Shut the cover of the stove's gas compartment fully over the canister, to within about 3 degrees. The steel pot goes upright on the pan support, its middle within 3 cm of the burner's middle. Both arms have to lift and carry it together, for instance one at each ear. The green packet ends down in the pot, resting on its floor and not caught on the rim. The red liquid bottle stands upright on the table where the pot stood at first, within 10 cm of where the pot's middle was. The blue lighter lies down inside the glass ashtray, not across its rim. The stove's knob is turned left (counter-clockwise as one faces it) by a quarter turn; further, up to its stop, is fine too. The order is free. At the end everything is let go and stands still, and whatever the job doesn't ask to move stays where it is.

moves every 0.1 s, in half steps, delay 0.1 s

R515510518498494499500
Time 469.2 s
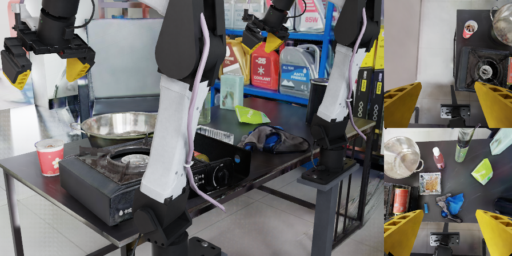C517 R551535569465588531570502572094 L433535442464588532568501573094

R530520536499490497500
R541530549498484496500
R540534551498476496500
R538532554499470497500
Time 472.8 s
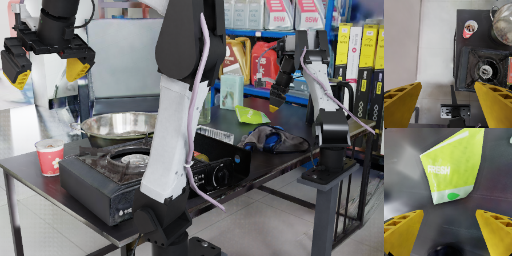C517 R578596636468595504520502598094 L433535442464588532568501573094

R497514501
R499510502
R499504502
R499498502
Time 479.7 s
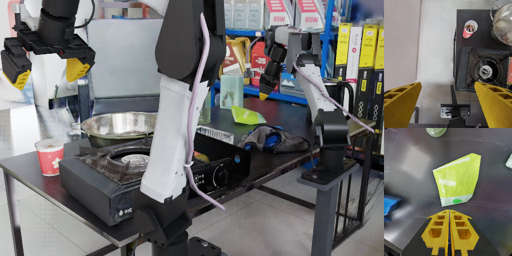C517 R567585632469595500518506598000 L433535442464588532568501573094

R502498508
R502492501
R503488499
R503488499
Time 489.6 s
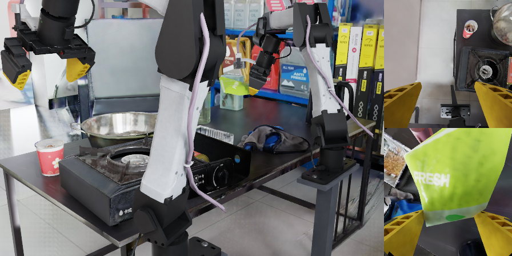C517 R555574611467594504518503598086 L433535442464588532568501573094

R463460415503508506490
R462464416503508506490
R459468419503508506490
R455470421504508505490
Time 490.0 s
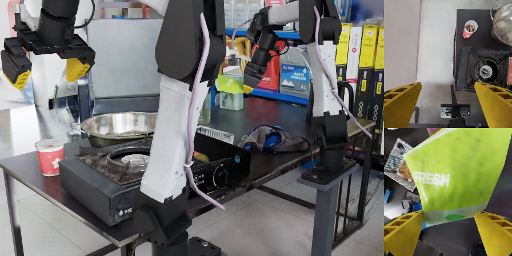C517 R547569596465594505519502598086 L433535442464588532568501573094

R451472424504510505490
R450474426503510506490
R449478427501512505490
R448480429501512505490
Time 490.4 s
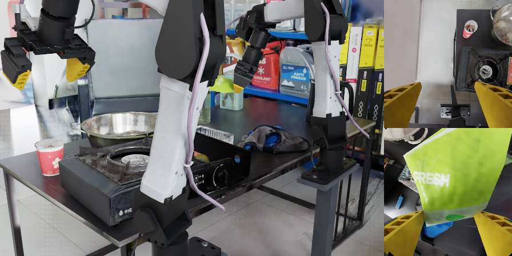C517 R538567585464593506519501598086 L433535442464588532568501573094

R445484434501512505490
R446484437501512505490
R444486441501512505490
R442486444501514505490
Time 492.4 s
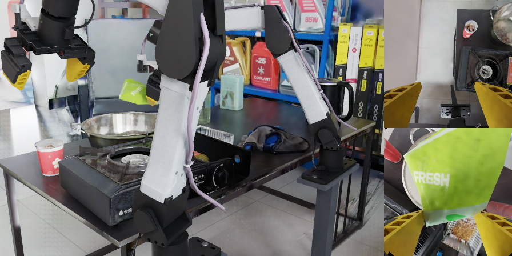C517 R473570557458590511527501596085 L433535442464588532568501573094

R425514503502508504490
R429526503502506501490
R451546502501506498490
R467562502500506496490
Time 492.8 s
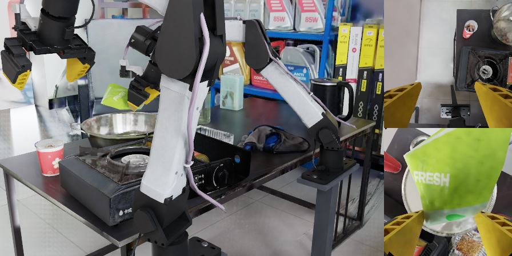C517 R460576557458590512529501596085 L433535442464588532568501573094

R485568503499504493490
R491570504499504493490
R495544501
R503548499499504493490
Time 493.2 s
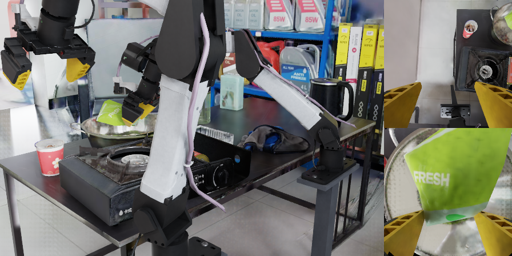C517 R457587558462592511530501596085 L433535442464588532568501573094

R504556500499504493490
R505564499499502490490
R508554498499502490490
R508546498499502493490
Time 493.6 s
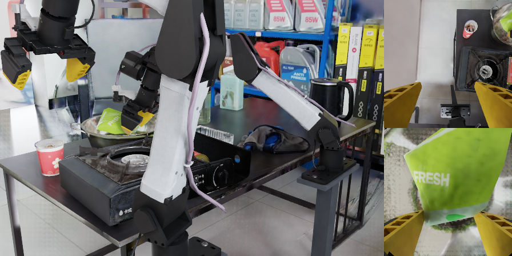C517 R457594558464593510530501595085 L433535442464588532568501573094

R505536499501502494490
R505532499501502494490
R505532499501502494490
R504530498
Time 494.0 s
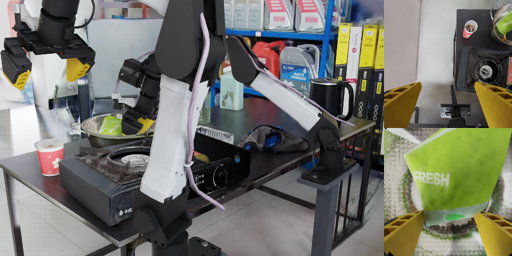C517 R457599558466594510530501595085 L433535442465588532568501573094

R504526498500502496490
R504528498
R505530499
R504524498
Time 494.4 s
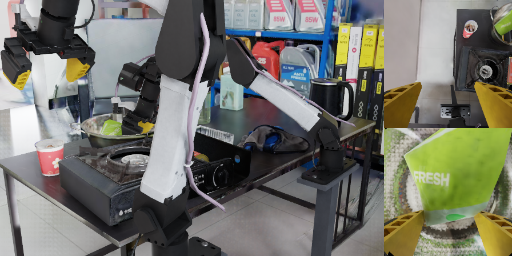C517 R457602558468594510530501595085 L433535442465588532568501573094

R506516497
R506514497
R506514497
R504510498
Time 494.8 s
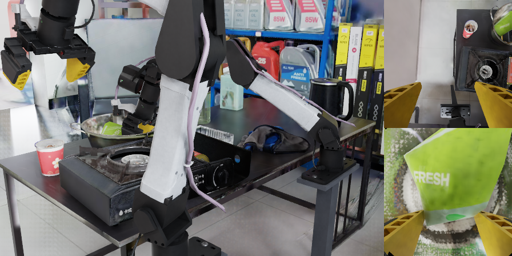C517 R457603558468594509530501595085 L433535442465588532568501573094

R504510498
R504508498
R504504498
hold
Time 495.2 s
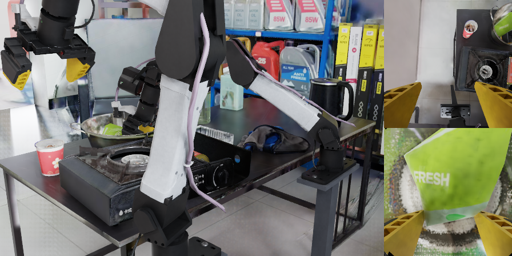C517 R458604558469594510531500595085 L433535442465588532568501573094

R499496502
R499494502
R499494502
R499494502
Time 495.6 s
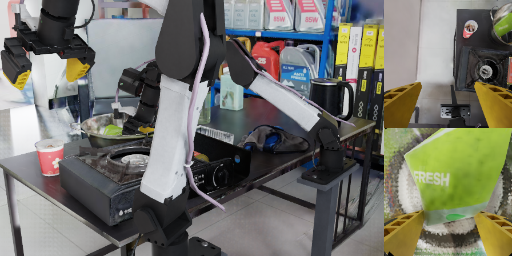C517 R458605557469595510531500595085 L433535442465588532568501573094

R500494500
R500494500
R500494500
R499492502
R497492501
R497492501
R497492501
R497492501
R499492502
R497492501
R497492501
R497492501
R497494501500500500514
R497492501500500500510
R496494502499500502509
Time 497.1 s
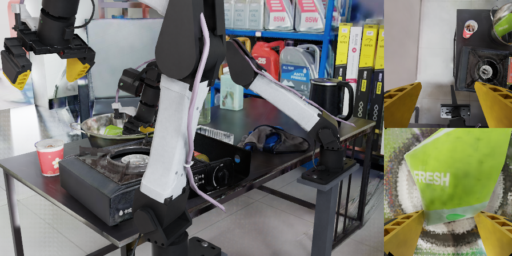C517 R458605557470595510531500595085 L433535442465588532568501573094

hold
R503508499
R503508499
R503480499501500503500
R501456498501500505500
R501426498502500508500
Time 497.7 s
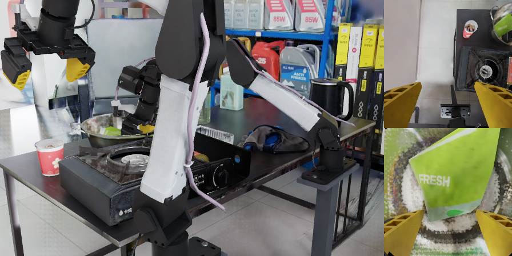C517 R458603558469594510531500595094 L433535442465588532568501573094

R500400500504500514500
R489374503506500522500
R489364503508500523500
R492368502506500522500
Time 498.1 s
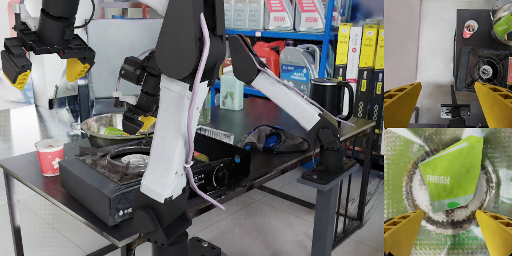C517 R458594557466594511531500595094 L433535442465588532568501573094

R496380500505500519500
R505388496504500516460
R514392492501500514460
R531400481499502513460
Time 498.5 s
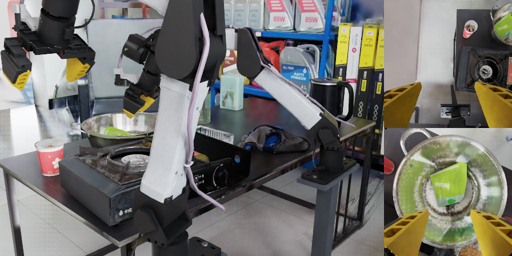C517 R459579557461591513531500595064 L433535442465588532568501573094

R543406476495502513460
R563430467491504511460
R572458463488504509476
R579484458485504503495
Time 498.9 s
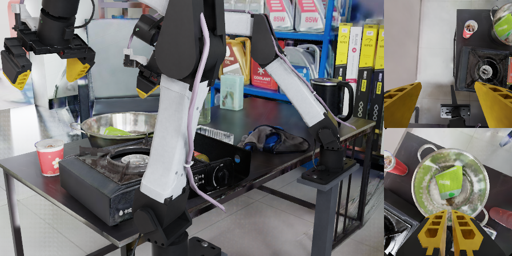C517 R466565554455588513532502595003 L433535442465588532568501573094

R582496457483504502500
R579500458484504504500
R580500456484504504500
R580500456484504504500
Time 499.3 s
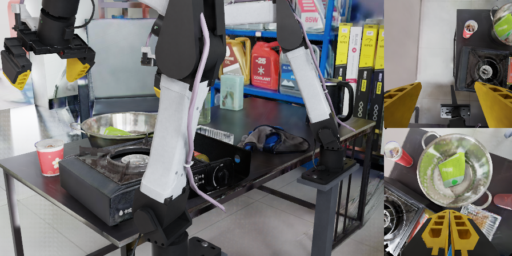C517 R479564548455589509534508594000 L433535442465588532568501573094

R579502458484504504500
R579506458484506504500
R580508460482506504500
R580510460482506504500
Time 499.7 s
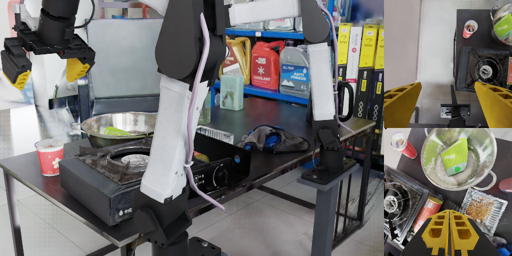C517 R492564541453588504536514592000 L433535442465588532568501573094

R579512462484506504500
R579514462484506504500
R579516462482504504500
R577522461482504504500
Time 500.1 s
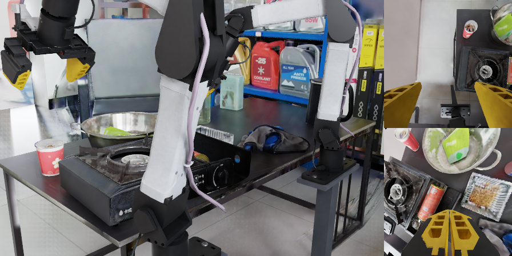C517 R503565536451587501538520590000 L433535442465588532568501573094

R577526461482504504500
R575534462483506502500
R571540464483506502500
R556560470486504501500
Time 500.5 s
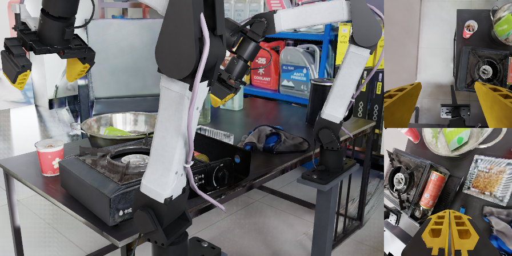C517 R518568529449586496539527588000 L433535442465588532568501573094

R544576475486504501500
R531590478488502498500
R524596482489502496500
R513596485491502495500
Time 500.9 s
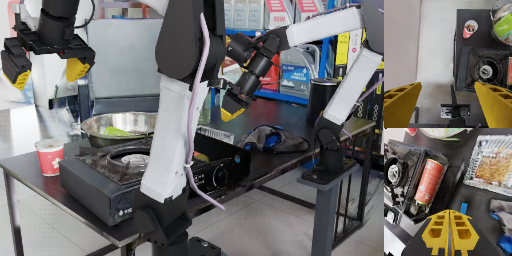C517 R523576526447585494540531586000 L433535442465588532568501573094

R509598484493500496500
R493572473492500493500
R482552460493500489500
R470512455495500493500
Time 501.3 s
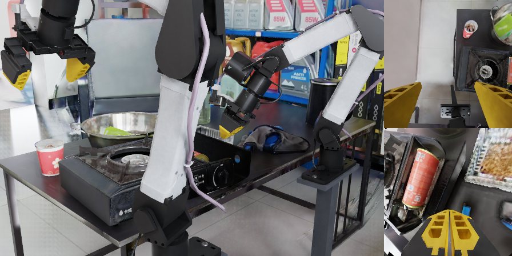C517 R522588525446584493540533586000 L433535442465588532568501573094

R464484461497504494500
R451462461
R442458453
R440470452
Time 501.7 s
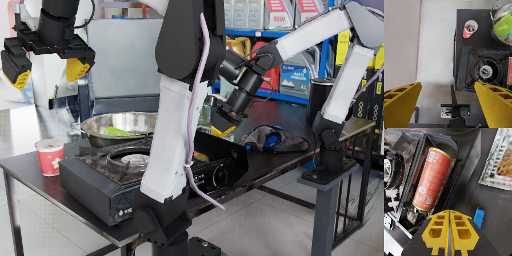C517 R516587518448585492540533586000 L433535442465588532568501573094

R439478454
R460490470499506497500
R464502475501506498500
R463508476501506498500
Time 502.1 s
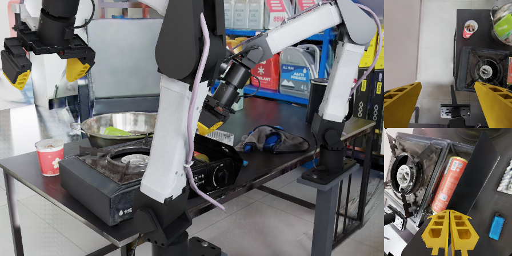C517 R507581510448584489538535586000 L433535442465588532568501573094

R459508472
R471508481
R475510488
R475514491
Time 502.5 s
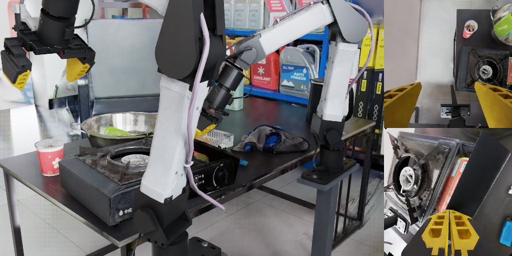C517 R502582505448585489539535585000 L433535442465588532568501573094

R475516488
R479516488
R480514491
R480512491
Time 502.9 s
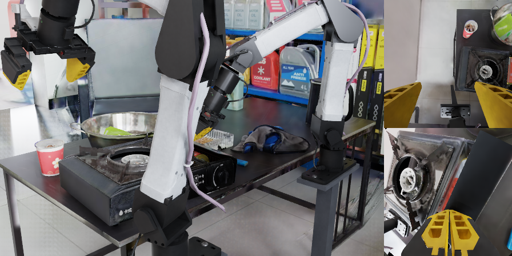C517 R499583503448585489540535585000 L433535442465588532568501573094

R482512492
R482512492
R486510497
R489508499
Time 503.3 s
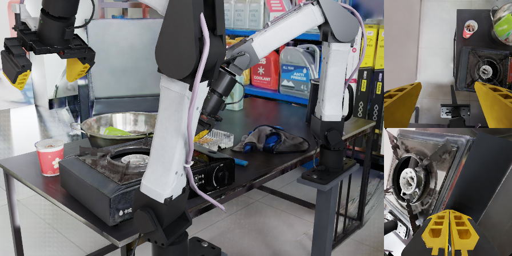C517 R497584502448585490540535585000 L433535442465588532568501573094

R491506500
R491504500
R491506500
R493506501
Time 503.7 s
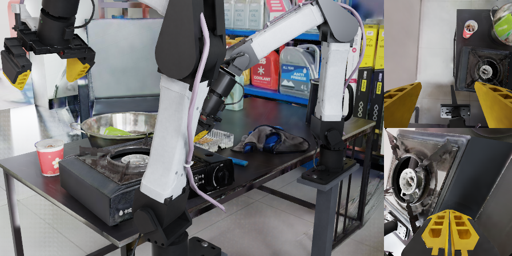C517 R497585501448585490540535585000 L433535442465588532568501573094

R495506501
R497502501
hold
hold
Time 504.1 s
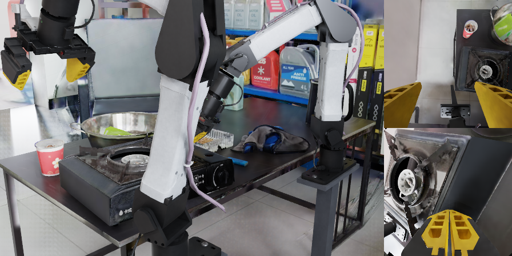C517 R496585501448585491541534585000 L433535442465588532568501573094

hold
hold
R497474510 L501508519501498498460
R495450520 L502516540504496498460
R490434538501500503540 L503526564506492494476
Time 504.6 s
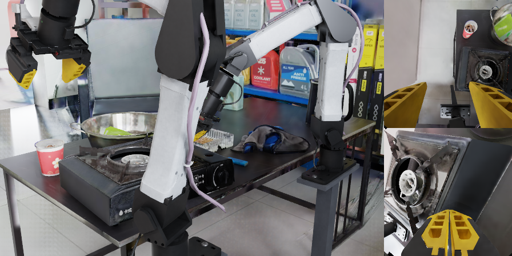C517 R496585501449585491541534585000 L434535442464588532568501573075

R485432554500500504540 L505540572504488489495
R483442566501498505534 L503546575503484486500
R481450570502496508511 L503546575502482488500
R482466572503494506505 L503544575504480489500
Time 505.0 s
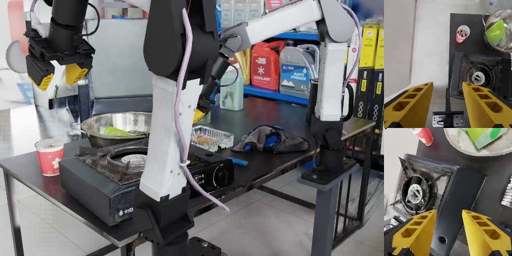C517 R492573511446584495544533584048 L434539456466587536568496574051

R482478572502494504500 L503544575504480489500
R482484572501492503500 L504542574504480489500
R482482572501492503500 L503544575504480489500
R482480572501492505500 L505544576503482490500
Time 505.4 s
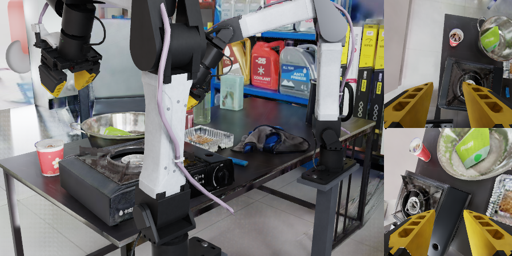C517 R488568524443582498544533583050 L435544470469587537563490577051

R480480571501492505500 L504542578503482490500
R480486571501492505500 L504538578505482491500
R479488573501492505500 L500532581507482492500
R481494574501492505500 L499522582510482494500
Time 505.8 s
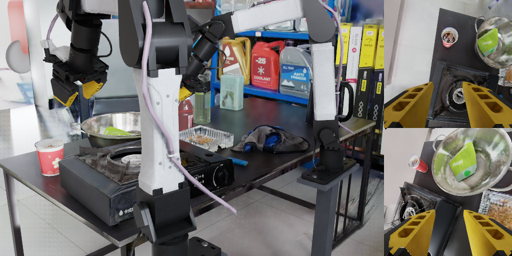C517 R483564538440580501544532584050 L437553483472589536558486580051

R481494574501492505500 L500518585512482495500
R481498574501492505500 L502518586510484494500
R479500573501492505500 L501520588509484496500
R479506573501492505500 L500522590509484496500
